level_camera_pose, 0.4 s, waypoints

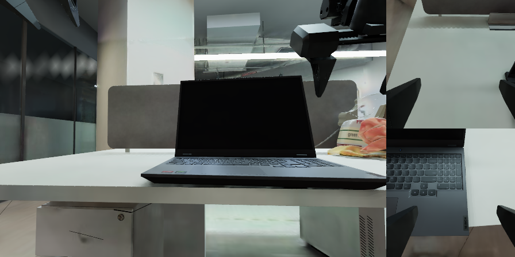R 239 -71 305, 10 77 63, 99 -1 -14, 86. L -290 -243 426, 8 63 77, 100 -1 -9, 86. Camera 77, 0 -4 100, 100 1 0
R560482326510577563599499486086 L427439356508563577600499491086

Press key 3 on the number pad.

done
